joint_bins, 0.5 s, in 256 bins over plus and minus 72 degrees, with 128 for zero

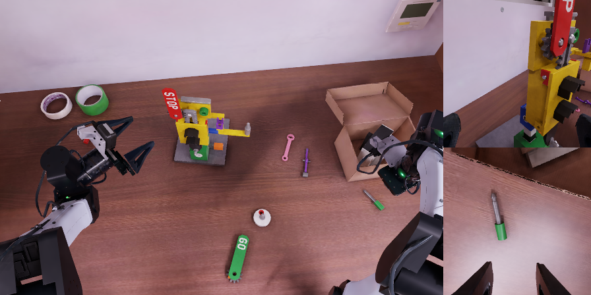R joints -34 94 74 -60 3 -53, 275 -436 130, 11 -13 -98, 34 -93 17, 33. L joints 9 98 44 55 64 -1, 416 169 241, 58 -82 2, -82 -58 1, 84. Camera -1 1 919, 47 -3 -88, -9 -100 -2

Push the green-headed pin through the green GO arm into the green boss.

113 131 122 133 118 112 88 128 128 128 128 128 128 229
